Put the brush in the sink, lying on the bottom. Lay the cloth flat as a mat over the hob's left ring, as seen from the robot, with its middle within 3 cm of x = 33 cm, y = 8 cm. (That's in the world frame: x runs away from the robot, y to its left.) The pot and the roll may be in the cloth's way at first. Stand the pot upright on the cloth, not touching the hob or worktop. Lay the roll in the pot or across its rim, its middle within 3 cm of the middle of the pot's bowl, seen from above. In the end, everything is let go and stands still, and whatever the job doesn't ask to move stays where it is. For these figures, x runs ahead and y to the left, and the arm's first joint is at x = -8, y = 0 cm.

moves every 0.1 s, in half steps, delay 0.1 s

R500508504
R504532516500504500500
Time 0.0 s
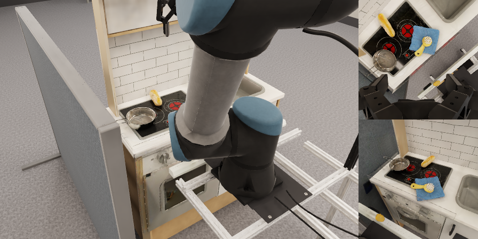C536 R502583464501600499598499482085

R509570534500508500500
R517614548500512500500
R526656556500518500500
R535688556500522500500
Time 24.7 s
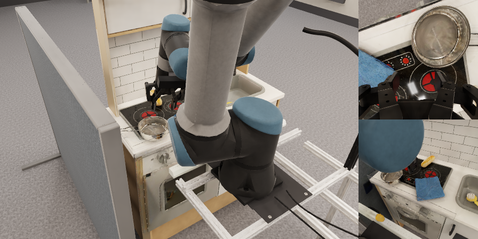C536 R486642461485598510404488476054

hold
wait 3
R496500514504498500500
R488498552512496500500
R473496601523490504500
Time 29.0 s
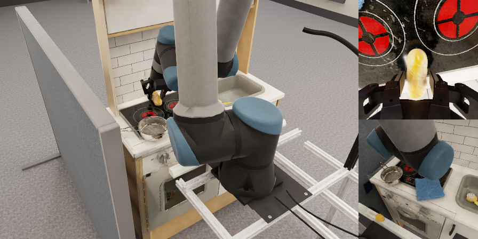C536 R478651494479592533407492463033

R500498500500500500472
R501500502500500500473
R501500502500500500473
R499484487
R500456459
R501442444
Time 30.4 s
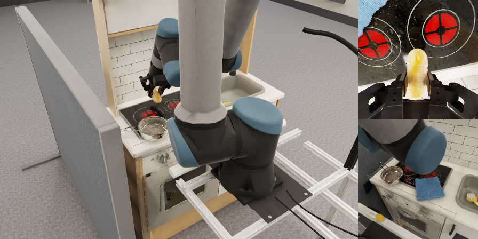C536 R478644487479592533407492463027

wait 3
R498498488500502500490
R492492456500508500490
R486486412499516498490
R485478365499524498490
R489476326499532498490
R500478304500536500490
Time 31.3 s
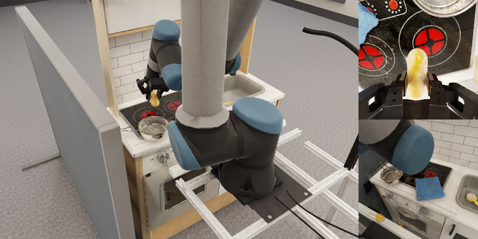C536 R476643477481592533405492469027

R511482304500536500490
R522488324503532501490
R523492364503526501490
R519496410503518501490
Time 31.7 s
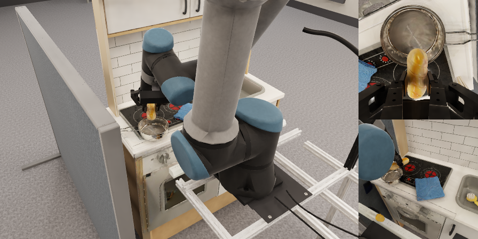C536 R477640455486592536402492483027

R512498448503510501490
R506500474
R502500487
R502500495
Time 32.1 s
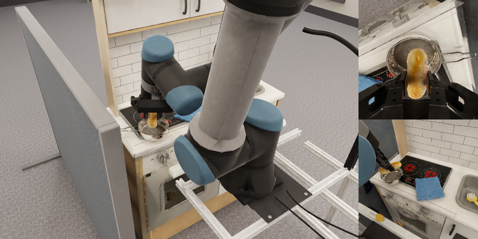C536 R479640446488592537401492488027

hold
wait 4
R500510500
R502530499
R504540498
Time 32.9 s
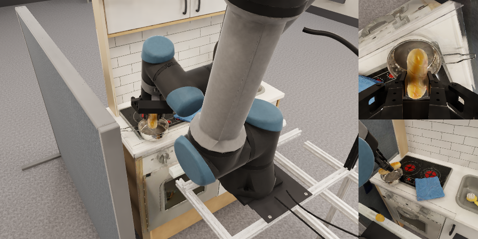C536 R479640446488592538401492488027

R504536498
R504526498
R502516499
R502508499
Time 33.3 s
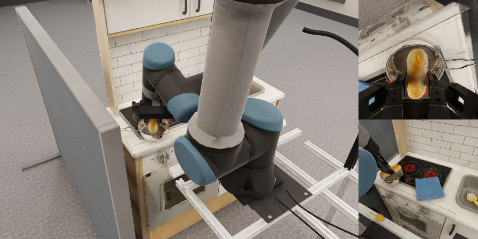C536 R479644445488592538401492488027

R500506500
hold
hold
hold
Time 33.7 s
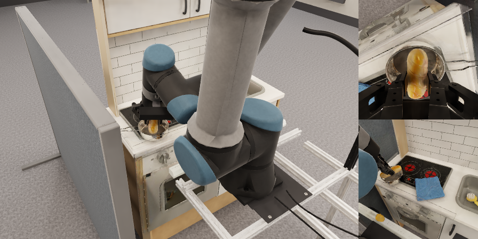C536 R479645445488592538401492488027

hold
hold
hold
hold
R500498500500500500526
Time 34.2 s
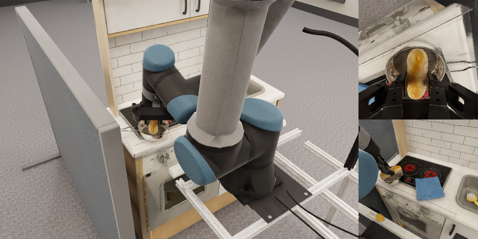C536 R479645445488592538401492488027

R500498500500500500526
R500498500500500500526
R500498500500500500526
R500498500500500500518
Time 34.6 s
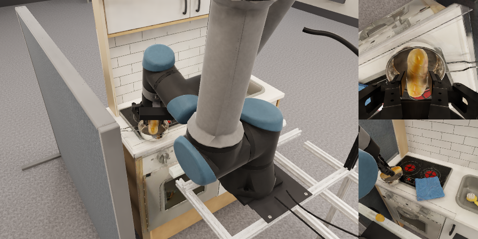C536 R479645445488592537401492488042

hold
hold
hold
hold
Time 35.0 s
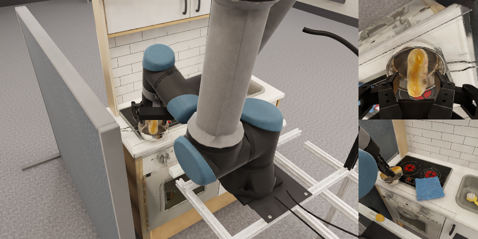C536 R479645445488592537401492488053

R500494504
R505476513
R511452524
R519430531
R524420530
R522428524
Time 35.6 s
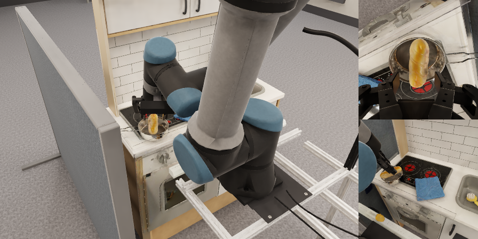C536 R480640448488592537401492489053

R518448515
R511468508
R505482504
R503492501
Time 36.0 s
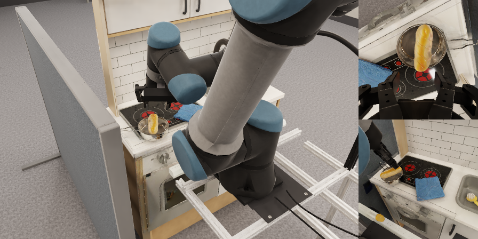C536 R482633450488592537401492489053

R501496502
hold
hold
hold
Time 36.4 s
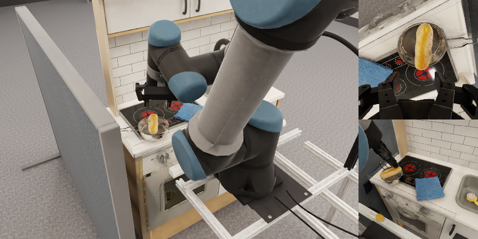C536 R483632450488592537401492489053

hold
R507506517493508499500
R531524561477526495500
R566544612455550493500
R604564653434572493500
R629574664426582495500
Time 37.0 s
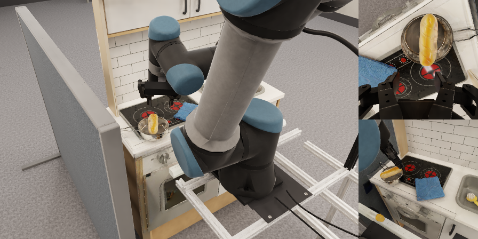C536 R486634457493595531400493498053

R623568640435574497500
R594550597453554501500
R561532558470534500500
R534518529485518501500
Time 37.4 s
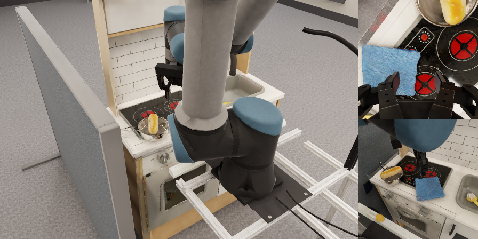C536 R499642474500600505404499529053

R517510514491510500500
R507506505496504500500
R503504501
hold
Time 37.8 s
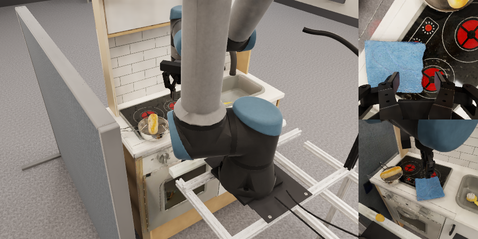C536 R502643477500600500406500535053

hold
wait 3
R497516499
R495544498500502500500
R495558498
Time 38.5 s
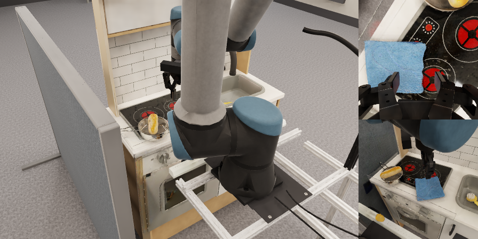C536 R503644477500600500406500535053

R496552497
R498538496
R498522496
R498512496
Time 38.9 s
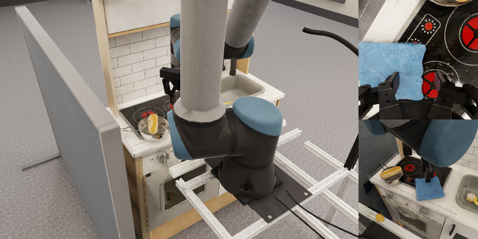C536 R502650477500600500407500536053

R498506496
R499504498
hold
hold
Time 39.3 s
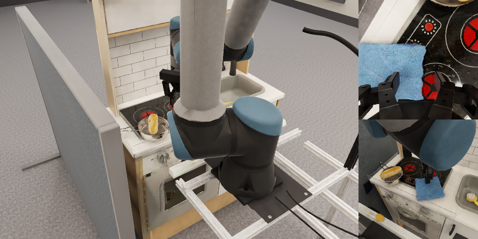C536 R502651476500600500407500536053

hold
hold
R500498500500500500460
R500498500500500500460
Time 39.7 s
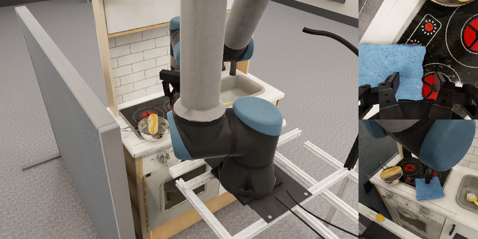C536 R502651476500600500407500536053

R500498500500500500460
hold
R500498500502500499462
R500498500502500499476
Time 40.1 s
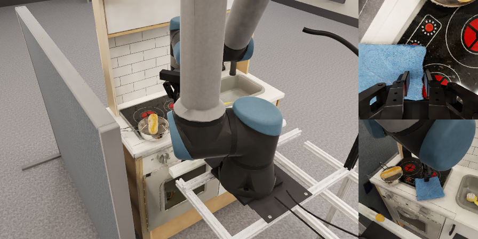C536 R502651476500600499407500536019

R501498502502500499487
R501500502500500500488
R500500500500500500491
R500500500500500500491
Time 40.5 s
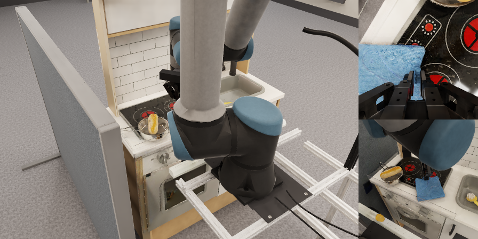C536 R502651476500600500407500536010

R479500503503488501491
R425498505508460502491
R353496499514424504491
R288494484521392505491
R255494466523378505491
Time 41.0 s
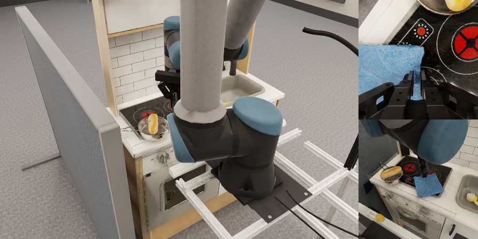C536 R494651476500600503402499522010

R303496465519402506491
R337496462514422504491
R396498473508450502491
R438500482505470502491
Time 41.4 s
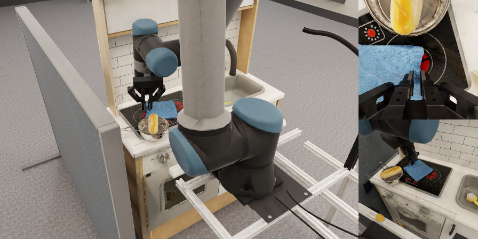C536 R470650473495599510402497479010

R466500491503484501491
R482502496501492502491
R490502499
R496502500
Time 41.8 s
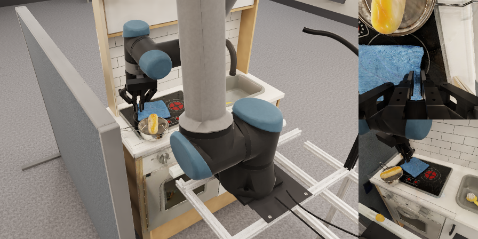C536 R464650471493599511405497470010

hold
hold
hold
hold
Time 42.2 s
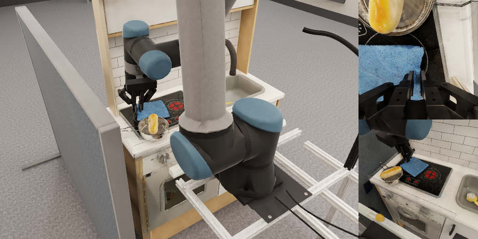C536 R463650471493599511405496469010

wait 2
R503500501500502500540
R503500501500502500540
R500500500500500500540
R500500500500500500540
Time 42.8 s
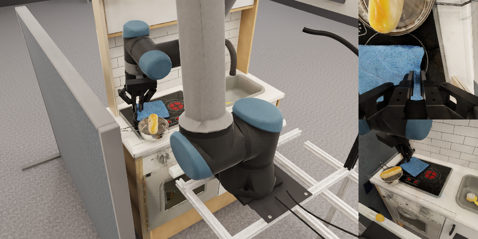C536 R464650471493599511405496469016

R500500500500500500531
R500500500500500500517
hold
hold
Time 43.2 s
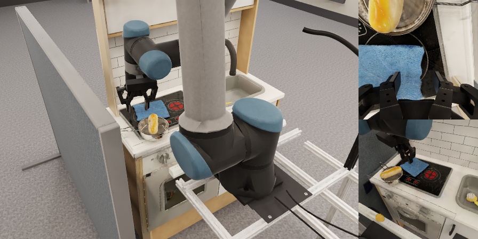C536 R464650471493599511405496469051

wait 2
R499498498
R500498496500506500500
R498494492500512500500
R497490486498520501500
R497488479496528502500
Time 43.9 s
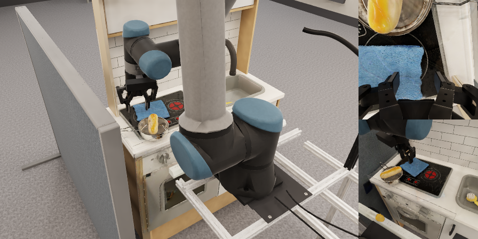C536 R464650471493599511404496472053

R496484472497538504500
R496480468496546505500
R495478462496554505500
R495476457494560506500
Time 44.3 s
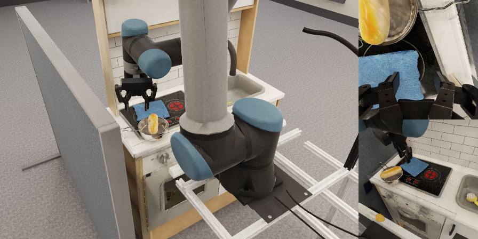C536 R463648468493599511401495486053

R495474453494566506500
R495472450494570506500
R496470447494574506500
R497470445493578508500
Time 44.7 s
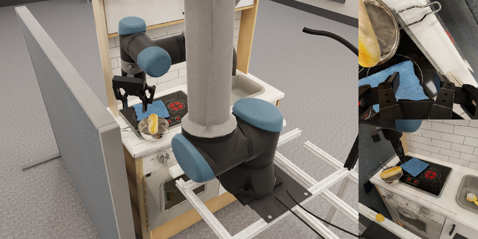C536 R462645464493599510401492513053

R498470442493580508500
R499470441493582508500
R501472440493582508500
R501472440492582507500
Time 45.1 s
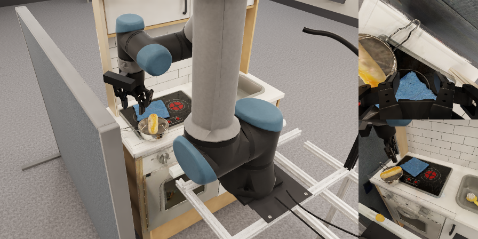C536 R462641457493599510411490545053

R504474441494582506500
R505474443494580506500
R506476444494576506500
R505478447494574506500
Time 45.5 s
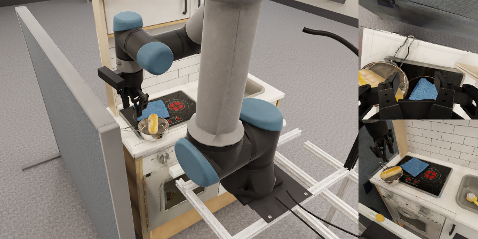C536 R462638451494599509432489573053

R506480449494568506500
R506482453496564505500
R506484458496558505500
R507486462497550504500
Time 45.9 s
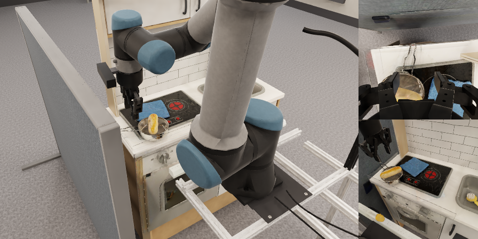C536 R463635445494599509457489590053

R505488468497542504500
R503492473496534502500
R505494479498524501500
R503498485498514501500
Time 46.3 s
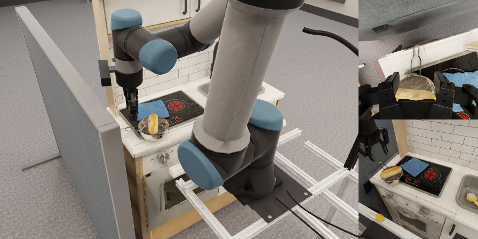C536 R463634441494599509475490596053

R503498489500508500500
R501500493
R502500495
R503500496
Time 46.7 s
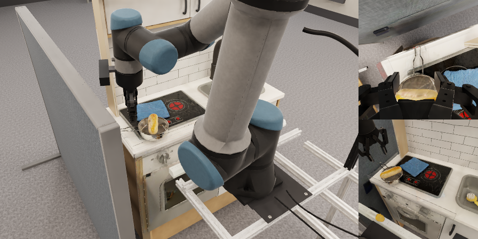C536 R464633440494599509479490597053

R501500497
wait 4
R498522505496498497500
R495570512490496494500
R494618517483494489500
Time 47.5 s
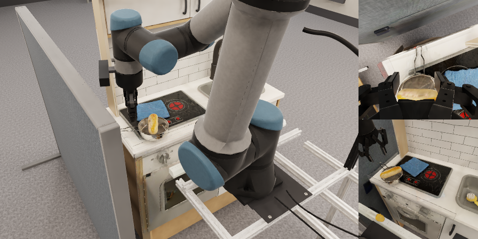C536 R464634440495599509479490597053

R494630517480494488500
R496606514484496491500
R499572510490496494500
R499540507495498498500
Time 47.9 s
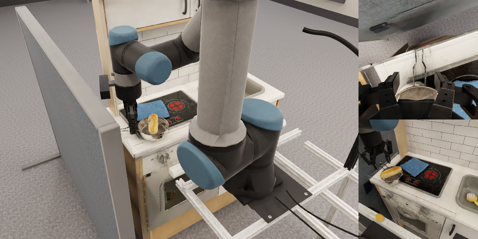C536 R463647441499600502477498597053

R498520505
R500510504
R499504503
hold
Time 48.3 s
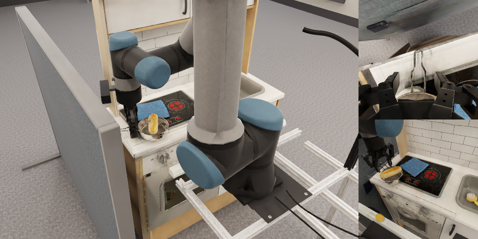C536 R463651442500600500476500597053

hold
hold
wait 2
R500500500500500500460
R500500500500500500460
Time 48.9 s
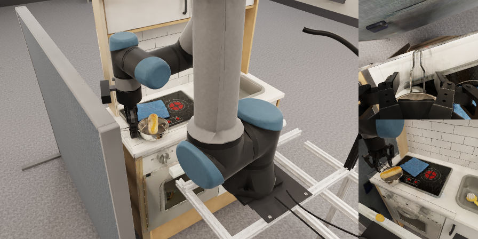C536 R463651442500600500476500597053

R500500500500500500460
R500500500500500500460
R500500500500500500462
R500500500500500500476
